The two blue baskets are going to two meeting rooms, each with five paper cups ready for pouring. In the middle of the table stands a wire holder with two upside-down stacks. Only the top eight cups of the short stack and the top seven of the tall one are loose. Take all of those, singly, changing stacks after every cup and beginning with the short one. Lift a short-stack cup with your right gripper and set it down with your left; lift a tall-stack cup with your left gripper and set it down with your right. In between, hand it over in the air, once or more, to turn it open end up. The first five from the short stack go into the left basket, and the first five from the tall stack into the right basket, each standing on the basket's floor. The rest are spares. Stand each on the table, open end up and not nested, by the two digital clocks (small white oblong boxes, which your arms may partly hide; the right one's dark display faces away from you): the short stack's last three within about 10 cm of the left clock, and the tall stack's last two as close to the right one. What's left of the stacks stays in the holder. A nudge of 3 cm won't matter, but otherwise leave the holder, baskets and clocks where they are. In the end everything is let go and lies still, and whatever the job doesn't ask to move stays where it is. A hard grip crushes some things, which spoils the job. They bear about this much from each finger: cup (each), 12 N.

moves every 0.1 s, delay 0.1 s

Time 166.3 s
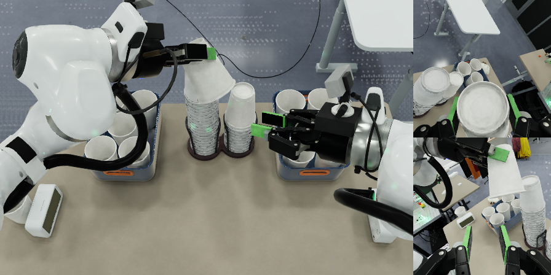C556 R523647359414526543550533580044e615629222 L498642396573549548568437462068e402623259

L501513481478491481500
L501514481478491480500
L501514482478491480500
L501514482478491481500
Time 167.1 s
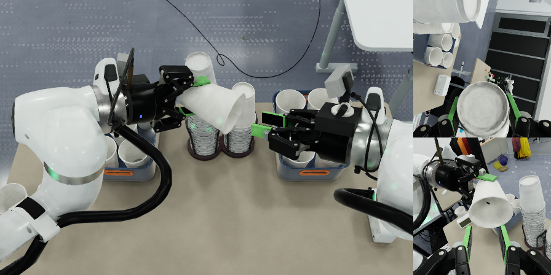C556 R523647359414526543550533580044e615629222 L499654381585532541519407532068e395623250

L501508487485494487500
L500505492491496492500
L499502498496498496500
hold
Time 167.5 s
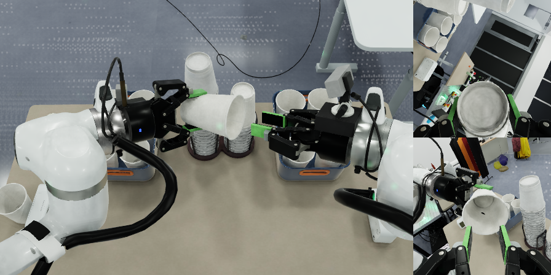C556 R523647359414526543550533580044e615629222 L499657376587526542501414551068e392623248

hold
hold
hold
R488504506499498500500
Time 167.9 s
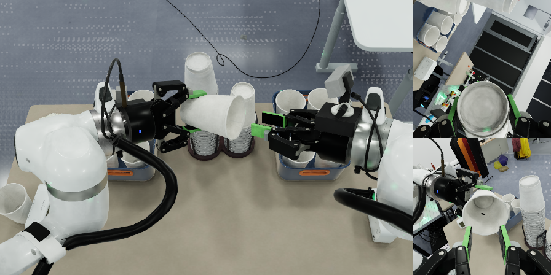C556 R523647359414526543550533580044e614629223 L499657376587526542500414551068e392623247

R477508513499496499500
R469510518499497500500
R471508518
R483503507501500500513
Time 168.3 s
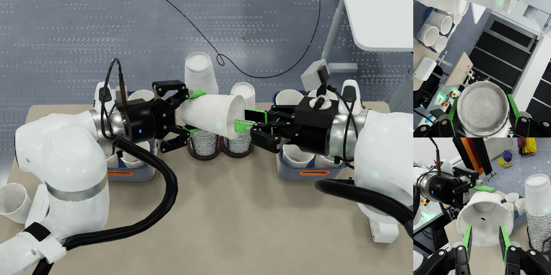C556 R514651364412528539547535581044e612626230 L499657376587525543500414551068e392623247

R493500502501500500513
R498500503500500500511
R493502504
R488504506
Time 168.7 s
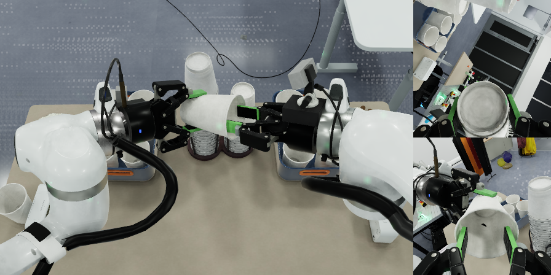C556 R510652365412528539547534581057e610625234 L499657376587525543500414551068e392623247

R487503507
R491503504 L503499498
R494502502 L505498497
R497502500 L505498496
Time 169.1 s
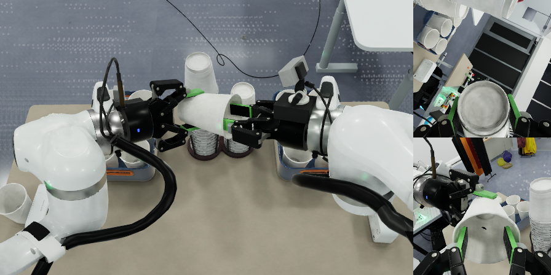C556 R507652367412528540547534581057e608624236 L498658377586526544500414551068e392623248

R497502500 L505498496
R497502500 L505499496
R497502500 L504499496
R497502500 L504499497
R497502500 L504499497
R497501500 L504499497
R497501500 L504499497
R497501500 L504499497
R497501500 L504499497
R497501500 L504499497
R497502500 L504499497
R497501500 L504499497
R497501500 L504499497
R498501499 L502498496499501500521
R499501499 L501498496499501500521
R516498492 L489495492500500500519
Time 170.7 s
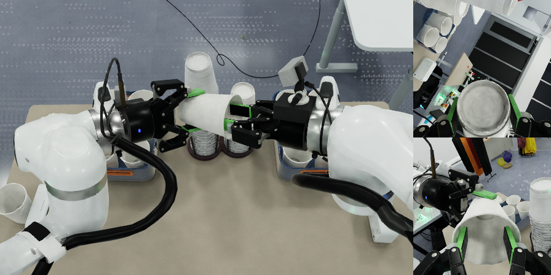C556 R506652367412528539547534581056e609624236 L499657376587526542500414552075e391623247

R534494487499499499500 L473495492500499500510
R548504485495495492500 L470495488
R549516490491492485500 L474496489
R551532501487491479500 L482498494501500502500
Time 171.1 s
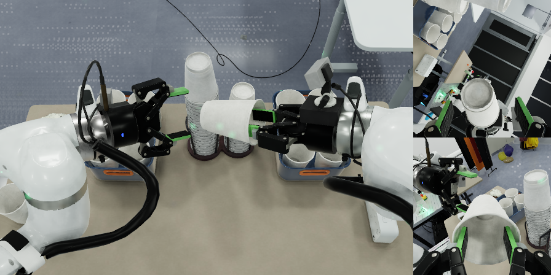C556 R518651363413532537547534582056e612626229 L492654372587525542499414551089e386624242

R553534504486490476500 L486498495502500502500
R555537504487494474500 L489498495510502505500
R555536505489497475500 L490499495517504509500
R554536502491501475500 L492498495523506511460
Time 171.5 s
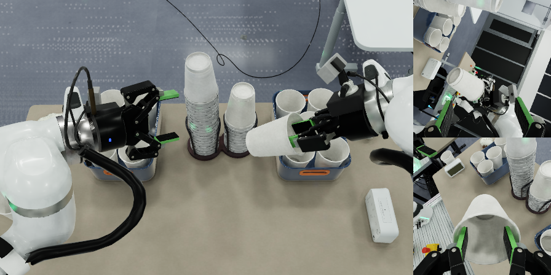C556 R543668364429569517550532581056e609624236 L487652369587525542506409541089e383625237

R555537503490504476500 L493498495526507513460
R555536504491509476500 L494498494527508513460
R555536504491512477500 L493498494527508514467
R555536503491516478500 L493498494527507513476
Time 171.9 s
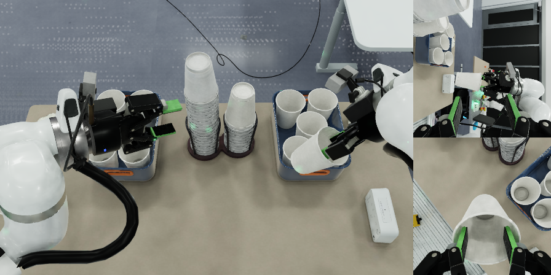C556 R564682366455589511564523573056e607623241 L486651366587525542524403507067e381626235

R554536503491518479500 L493498495527507513486
R551535503491520481500 L493498494527507513495
R548532504491522483500 L493498495527507514500
R535523503493517488500 L493498495527507513500
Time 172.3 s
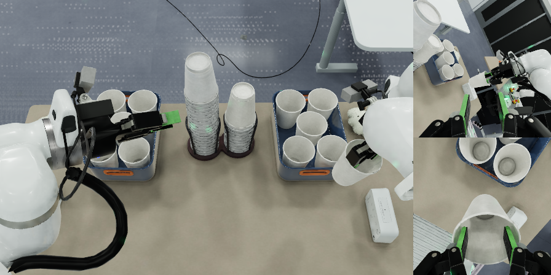C556 R590699367490599505588506547056e603623246 L484649363587525542543419460044e379627232

R522515502495511493500 L494498494527507513500
R507504500498505497500 L494498495526507513500
R504501499 L494498495526507513500
R500499500 L495499497519505509500e490503500
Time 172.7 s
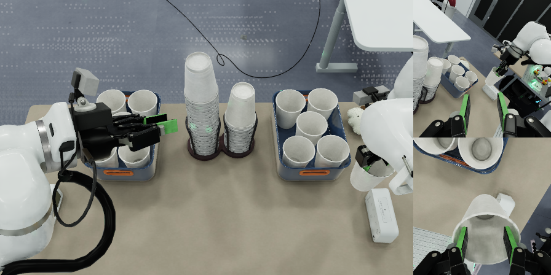C556 R598704368500600500594500533056e603622251 L483647360587525542549451428044e376628230

R500500499 L495501498512503505500e491503501
L496502500505501503500
L496501502
L497501502
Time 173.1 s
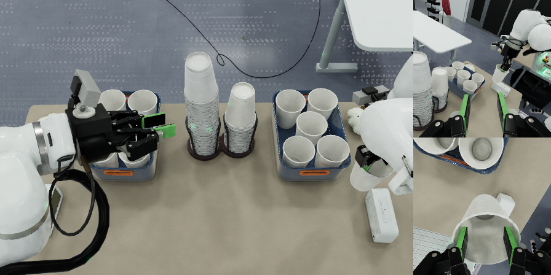C556 R598704368500600500594500533056e603622251 L482647359587525542549466419044e374629230

L497501502
L498502502
L498502502
L498501501
hold
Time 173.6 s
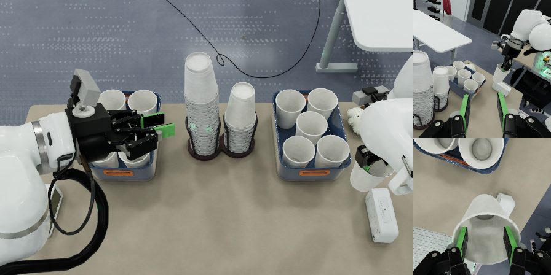C556 R598704368500600500594500533056e603622251 L481647360587526542549466420044e374629230

hold
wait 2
R499516499
R499531497499500499500
R499550498
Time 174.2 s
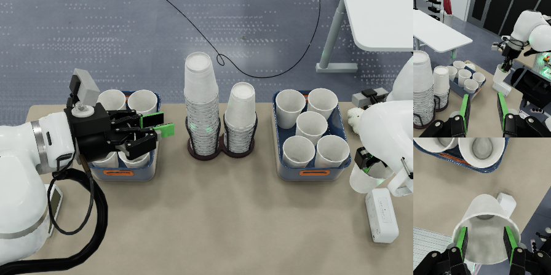C556 R598708367500600499594500534056e603622252 L481647360587526542549466420044e374629230

R500556501
R500552502
R500546502
R500530502
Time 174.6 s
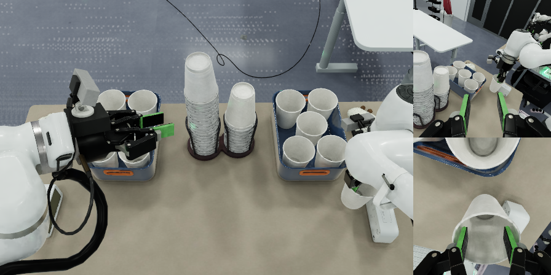C556 R598730366501600499594500534056e602623257 L481647360587526542549466420044e374629230

R500521502
R500509502
R500505501
R500502501499500500488
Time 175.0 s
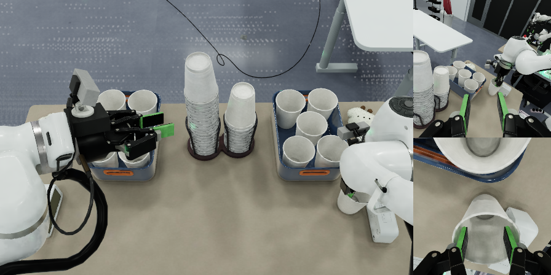C556 R598737367501600499594499534056e602623260 L481647360587526542549466420044e374629230

R500501502499500500488
R499500502500500500489
hold
hold
